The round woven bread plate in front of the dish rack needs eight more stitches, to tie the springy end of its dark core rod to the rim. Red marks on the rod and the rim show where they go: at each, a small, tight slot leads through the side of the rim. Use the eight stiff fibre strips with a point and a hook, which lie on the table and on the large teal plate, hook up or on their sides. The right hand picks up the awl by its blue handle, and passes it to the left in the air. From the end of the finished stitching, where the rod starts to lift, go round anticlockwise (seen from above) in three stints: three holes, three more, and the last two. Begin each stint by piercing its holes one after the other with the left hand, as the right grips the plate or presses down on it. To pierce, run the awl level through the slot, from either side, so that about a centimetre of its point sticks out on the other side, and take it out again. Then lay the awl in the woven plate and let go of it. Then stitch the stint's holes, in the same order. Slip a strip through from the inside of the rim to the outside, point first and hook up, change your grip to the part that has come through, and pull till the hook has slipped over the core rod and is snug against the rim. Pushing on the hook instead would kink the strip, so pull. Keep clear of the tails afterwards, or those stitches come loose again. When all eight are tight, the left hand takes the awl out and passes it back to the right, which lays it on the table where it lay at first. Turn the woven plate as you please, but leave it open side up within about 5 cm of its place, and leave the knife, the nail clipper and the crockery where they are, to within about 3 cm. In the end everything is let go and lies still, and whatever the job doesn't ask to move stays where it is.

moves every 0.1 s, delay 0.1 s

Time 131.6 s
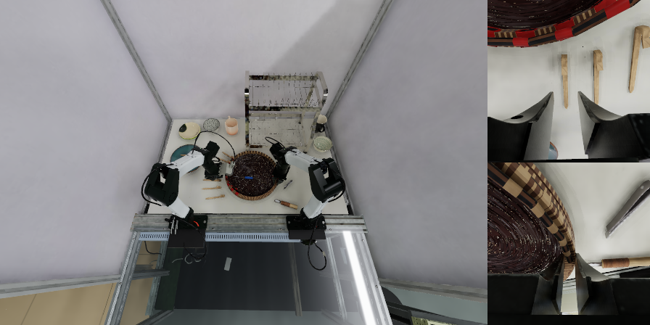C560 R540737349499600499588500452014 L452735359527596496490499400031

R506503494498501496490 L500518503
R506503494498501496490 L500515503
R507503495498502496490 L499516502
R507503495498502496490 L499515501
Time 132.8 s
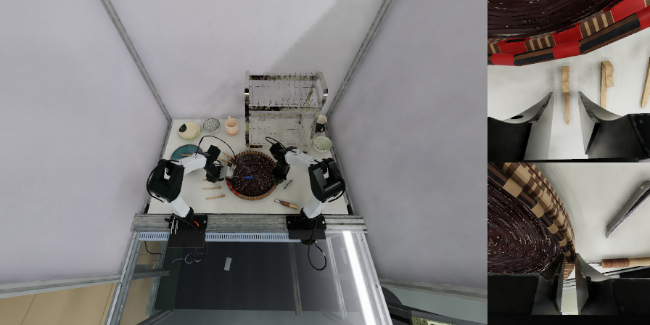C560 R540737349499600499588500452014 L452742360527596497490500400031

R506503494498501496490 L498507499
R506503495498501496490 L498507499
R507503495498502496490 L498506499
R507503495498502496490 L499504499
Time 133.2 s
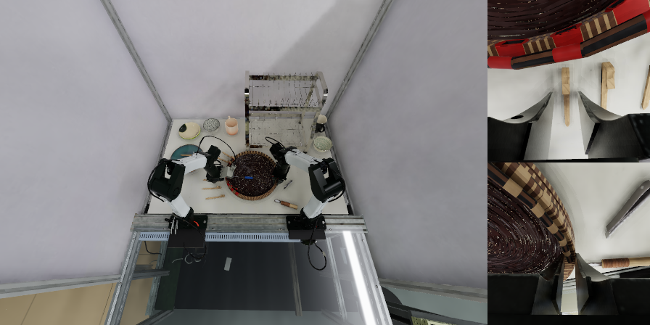C560 R540737349499600499588500452014 L452743360527596496490499400031

R507503495498502496490
R506503494498501496490
R506503494498501496490 L499501500499500500489
R506503494498501496490 L500501500499500500489
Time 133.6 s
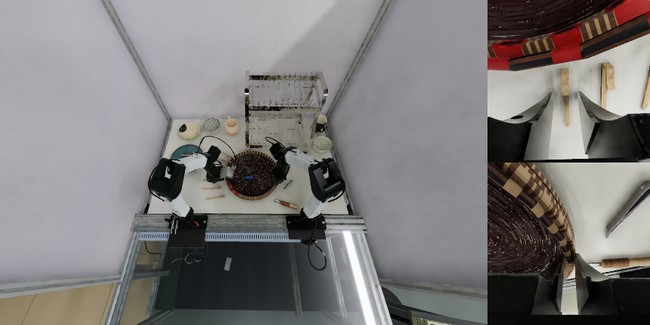C560 R540737349499600499588500452014 L452743360527596496490499400029

R507503495498502496490 L500501500499500500471
R507503495498502496490 L500501498499500500479
R507503495498502496490 L499501498499500500487
R506503494498501496490 L499501499499500500494
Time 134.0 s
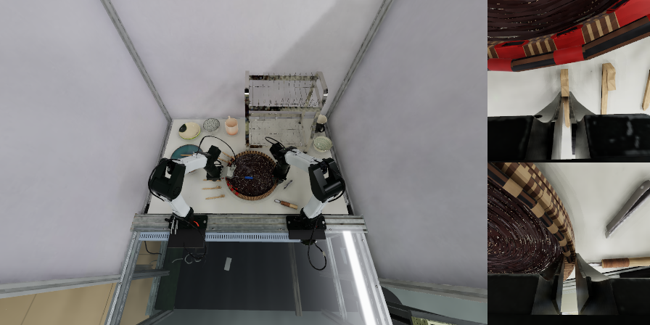C560 R540737349499600499588500452014 L452743360527596496490499400007

R506502495498501496490 L500501499499500500494
R506503494498501496490 L500501499499500500494
R507503495498502496490 L500489499
R507502495498502496490 L500478499
R506503495498502496490 L503463500
R506503495498502496490 L507450504
R506503494498501496490 L510441506
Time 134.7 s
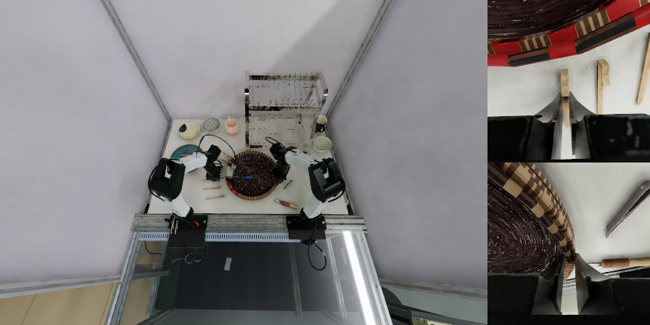C560 R540737349500600499588500452014 L452739360526596494490496401007

R507503495498502496490 L510437504503500499494
R507503495498502496490 L510439499
R507503495498502496490 L509440496
R506503494498501496490 L511446496
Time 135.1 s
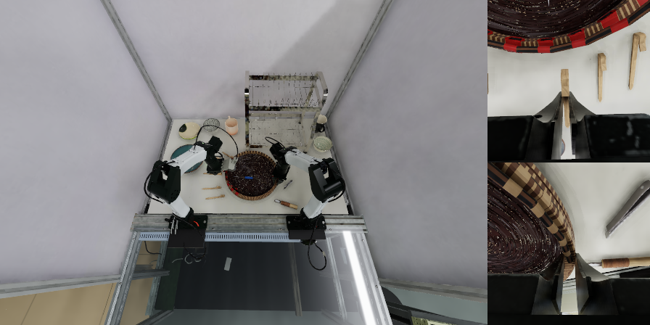C560 R540737349499600499588500452014 L456725363527596495489499401007

R506503494498501496490 L513451497500499500494
R506503494498501496490 L521463499500500500494
R507503495498502496490 L527474500499501500494
R507503495498502496490 L533492503499501500494
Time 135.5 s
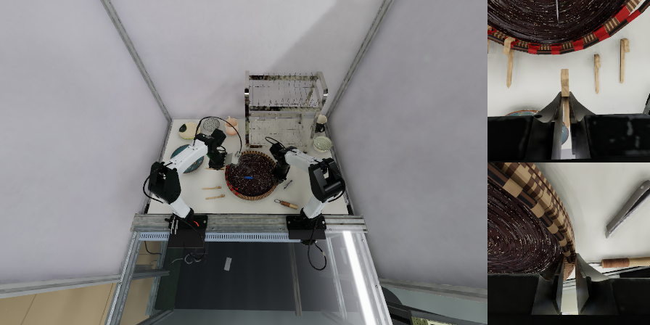C560 R540737349499600499588500452014 L463713364528596496486500401007

R507502495498502496490 L537504505499502500494
R506503495498501496490 L536508507
R506503494498501496490 L539508511502501497494
R506503494498502496490 L542507516504501496494
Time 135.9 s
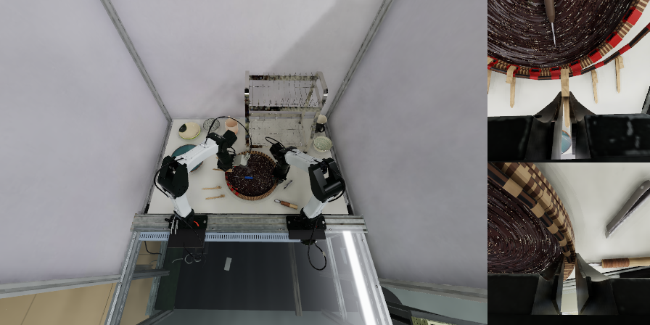C560 R540737349499600499588500452014 L473719362524596489482493402007

R507503495498502496490 L545508518505502495494
R507503495498502496490 L535502516504501495494
R507503495498502496490 L536503515504501494494
R506502495498501496490 L536501515504501494494
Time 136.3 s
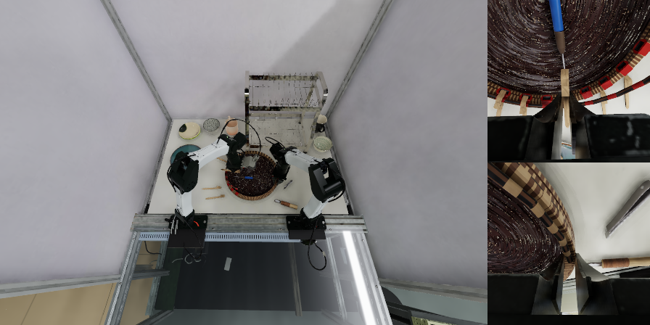C560 R540737349499600499588500452014 L483725364524596488478493403007

R506503494498501496490 L539502516505501494494
R506503494498501496490 L537503515504501495494
R507503495498502496490 L528504511504501495494
R507503495498502496490 L520502511504500495494
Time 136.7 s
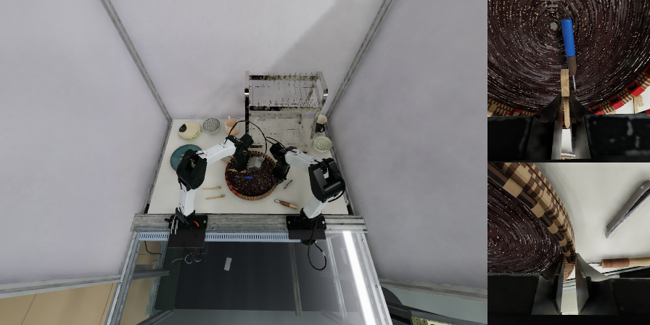C560 R540737349499600499588500452014 L492730366526596488475494403007

R507503495498502496490 L514501511504499495494
R506503494498501496490 L511499510503499496494
R506503494498501496490 L507500508503499497494
R506502495498501496490 L503499507502499498494
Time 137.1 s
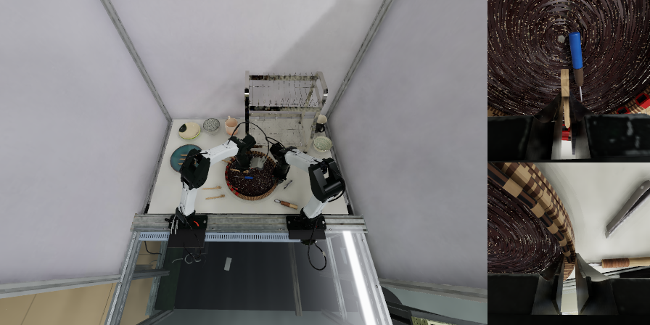C560 R540737349499600499588500452014 L494733368527596488475495403007

R507503495498502496490 L500498506503499498494
R507503495498502496490 L498500505502499498494
R507503495498502496490 L496502505
R506502495498501496490 L496499505
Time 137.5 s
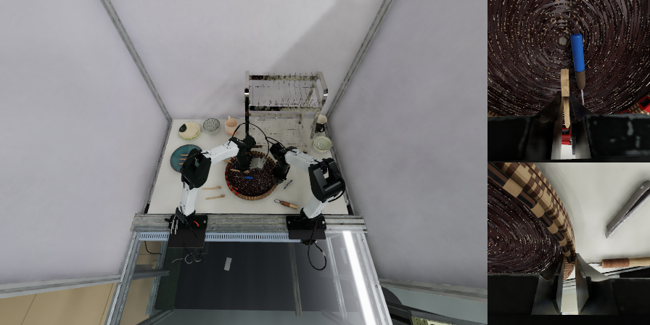C560 R540737349500600499588500452014 L494734368527596489475496403007

R506502495498501496490 L498496506503499498494
R506503494498501496490 L499495506503500498494
R506503495498502496490 L500494505503500498494
R507502495498502496490 L500493505503500498494
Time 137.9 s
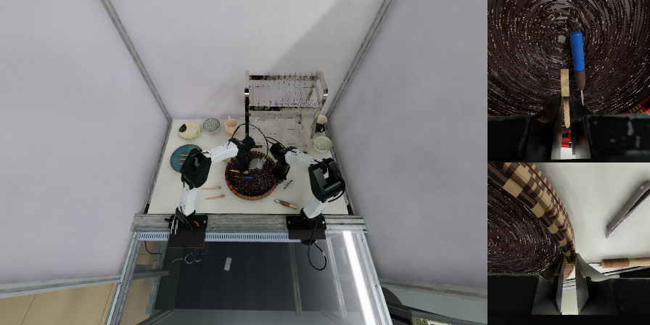C560 R540737349500600499588500452014 L493735368527596489475496403007

R507503495498502496490 L500493505
R507503495498502496490 L500493505
R506503494498501496490 L500492504
R506503494498501496490 L500492503
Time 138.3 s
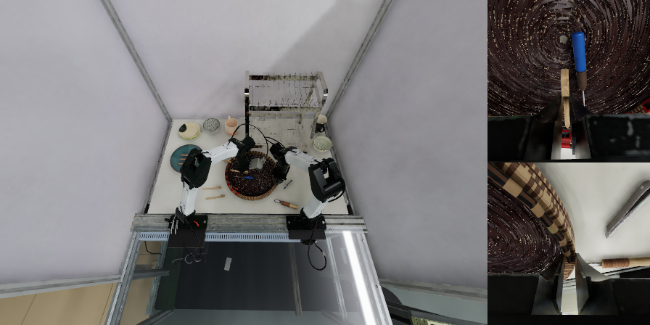C560 R540737349500600499588500452014 L493736369528595489475496403007

R506503495498501496490 L500493502
R507502495498502496490 L500493502
R507502495498502496490 L500494502
R507503495498502496490 L500496501
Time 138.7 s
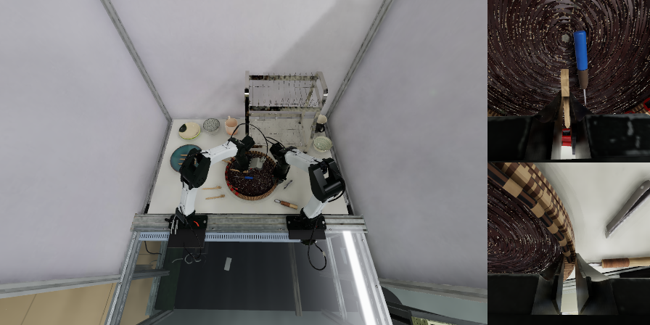C560 R540737349500600499588500452014 L493734369529595490475498403007

R506503494498501496490
R506502495498501496490
R506502495498501496490
R507502495498502496490 L498502500500501502494
R507503495498502496490 L497503500500501504494
R507503495498502496490 L495504500500501505494
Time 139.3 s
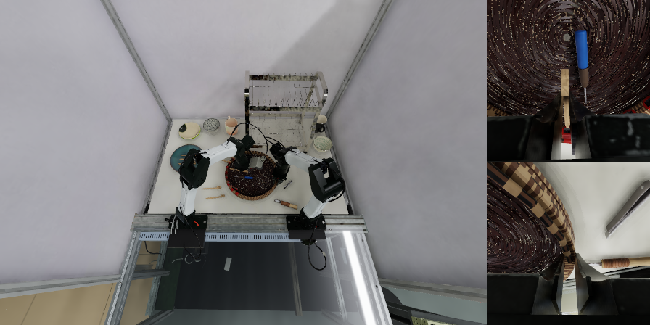C560 R540737349500600499588500452014 L493733369529595491475499403007

R506503494498501496490 L493504500500501505494
R506503494498501496490 L492505500500501505494
R506502495498501496490 L492505500500501505494
R507503495498502496490 L493505500500500505494
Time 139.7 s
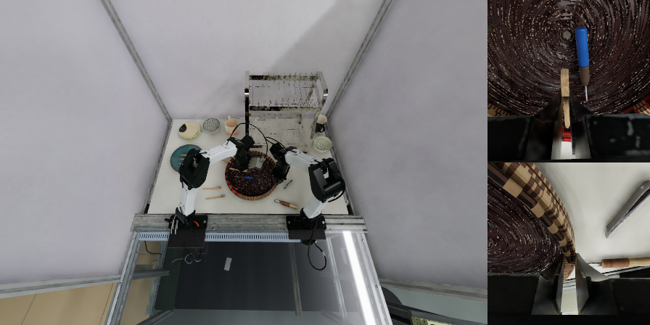C560 R540737349500600499588500452014 L493734370528596492474499403007

R507503495498502496490 L493505499499500504494
R507503495498502496490 L494505499499500504494
R506502495498501496490 L494505498499500504494
R506503494498501496490 L494505498499500504494
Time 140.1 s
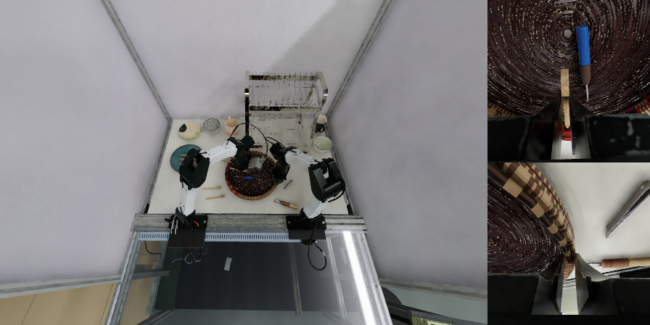C560 R540737349500600499588500452014 L492734370527596493474500403007

R506503494498501496490 L495505498499500503494
R507503495498502496490 L496505498
R507503495498502496490 L498504499
R507502495498502496490 L498504499
